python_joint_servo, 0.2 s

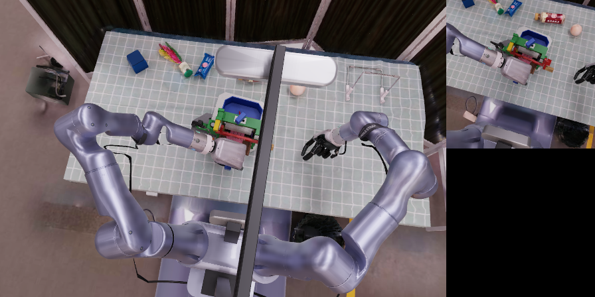R joints 63 -63 19 -65 -46 -49 32, 340 -226 126, -45 82 -34, 55 -4 -83, 40, tips -30 92 116, -48 123 138, -41 79 80, -55 82 68, -71 77 58. L joints -73 -62 -3 -98 -42 -38 -202, 261 31 166, -25 5 -97, -13 -99 -2, 21, tips 9 101 118, 30 116 147, 33 77 94, 46 80 80, 63 78 73. Camera 20 15 1177, 28 4 -96, 14 -99 0
right.servo_j([1.095, -1.107, 0.326, -1.142, -0.811, -0.857, 0.566])
right.gripper.move(0.040)
right.move_thumb(-0.030, 0.092, 0.116)
right.move_index(-0.048, 0.123, 0.138)
right.move_middle(-0.041, 0.079, 0.080)
right.move_ring(-0.055, 0.082, 0.068)
right.move_little(-0.071, 0.077, 0.058)
left.servo_j([-1.275, -1.080, -0.057, -1.716, -0.741, -0.666, -3.534])
left.gripper.move(0.021)
left.move_thumb(0.009, 0.101, 0.118)
left.move_index(0.030, 0.116, 0.147)
left.move_middle(0.033, 0.077, 0.094)
left.move_ring(0.046, 0.080, 0.080)
left.move_little(0.063, 0.078, 0.073)

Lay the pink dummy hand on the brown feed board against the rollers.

right.gripper.move(0.046)
right.move_thumb(-0.030, 0.092, 0.115)
right.move_index(-0.048, 0.122, 0.138)
left.servo_j([-1.264, -1.080, -0.061, -1.718, -0.741, -0.667, -3.518])
left.gripper.move(0.042)
left.move_thumb(0.009, 0.101, 0.119)
